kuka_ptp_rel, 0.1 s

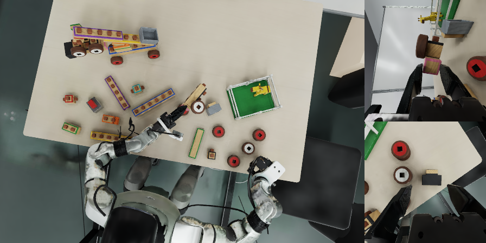R joints -4 -64 -34 7 106 80 -50, 227 -382 70, 41 -24 -88, -50 -87 0, 72. L joints -50 35 -62 -5 38 25 1, 373 -35 115, 78 -62 -8, -6 5 -100, 33. Camera 268 -50 935, 7 1 -100, 25 -97 0

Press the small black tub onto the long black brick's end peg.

R: PTP_REL {A1 0.34, A2 0.55, A3 -0.04, A4 -0.50, A5 -1.15, A6 -0.17, A7 0.87}
R: GRIP(71.9)
L: GRIP(0.0)
